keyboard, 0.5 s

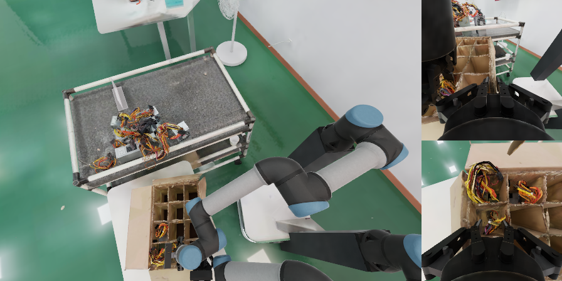R -158 1100 -83, -31 95 0, -3 -1 100, 48. L -40 1094 -72, -3 54 84, 100 -1 3, 17. Camera 1159, 0 91 42, 100 0 0

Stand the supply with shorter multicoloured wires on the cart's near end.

R> f2 x43 L> x17
